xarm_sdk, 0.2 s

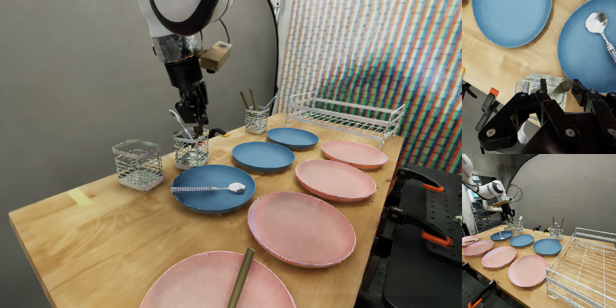R 651 255 143, -3 -30 -95, -47 85 -25, 38. Camera 230 630 319, 59 -69 -42, -75 -66 3
arm.set_servo_cartesian([650.7, 254.5, 143.0, -165.1, -9.6, -153.6])
arm.set_gripper_position(388)

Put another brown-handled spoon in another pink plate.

arm.set_servo_cartesian([649.4, 254.8, 138.0, -165.7, -8.2, -154.0])
arm.set_gripper_position(3)
